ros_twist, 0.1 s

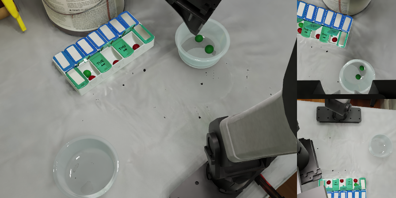R 198 -111 123, 25 3 -97, 29 -96 4, 27. Camera -21 186 558, 34 -29 -89, -64 -76 0

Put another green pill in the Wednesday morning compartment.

twist: {linear: {x: 0.025, y: -0.076, z: -0.125}, angular: {x: -0.01, y: 0.30, z: 0.13}}
gripper: {position: 0.027}
